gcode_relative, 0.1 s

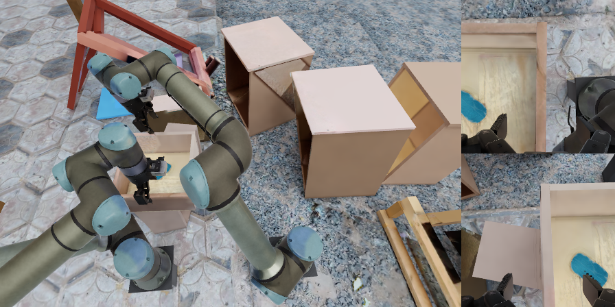R 497 244 551, -2 -28 -96, -100 6 1, 82. L 204 226 544, 1 0 -100, -100 6 -1, 82. Camera -185 -31 1308, 56 -3 -83, -8 -100 -1

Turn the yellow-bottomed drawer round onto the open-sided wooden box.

T1 G91 G1 X1.4 Y-4.2 Z5.3 A0.7 B0.1 C0.2 S87.5
T2 G91 G1 X0.0 Y2.6 Z5.4 A0.0 B0.0 C0.0 S87.6
